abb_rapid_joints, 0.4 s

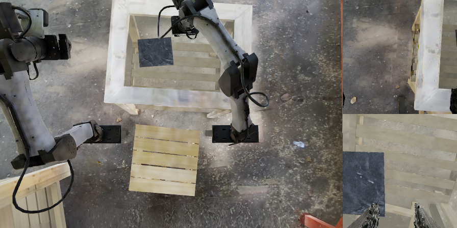R joints 31 131 127 -74 1 26, 419 -57 123, 17 9 -98, 9 -99 -8, 34. L joints 12 77 100 -84 6 10, 276 352 316, 48 1 -88, 1 -100 0, 94. Camera 6 9 941, 9 -3 -100, 0 -100 3
T_ROB_R: MoveAbsJ [30.8,131.1,126.6,-74.3,0.6,25.7], vmax, fine, tool0;
T_ROB_R: g_MoveTo 34.0;
T_ROB_L: MoveAbsJ [12.2,76.5,99.5,-84.1,5.9,9.6], vmax, fine, tool0;
T_ROB_L: g_MoveTo 94.0;

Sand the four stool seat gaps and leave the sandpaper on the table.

T_ROB_R: MoveAbsJ [32.5,138.9,137.1,-81.3,-1.7,27.7], vmax, fine, tool0;
T_ROB_R: g_MoveTo 29.3;
